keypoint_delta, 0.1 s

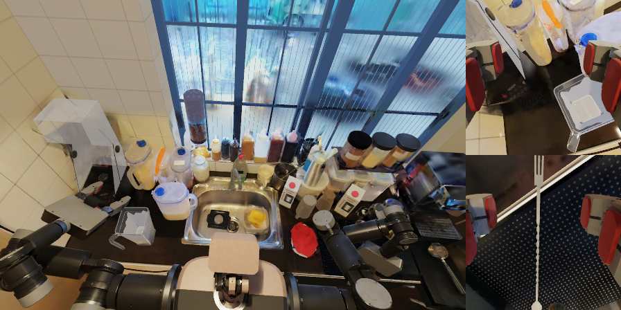R 612 1176 288, 0 100 0, -79 0 62, 106. L -468 812 485, 5 62 78, 86 37 -35, 105. Camera 1222, 2 76 65, 100 -2 0

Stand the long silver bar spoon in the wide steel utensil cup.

R501504499483501513516501487 L500500500504502498496498502
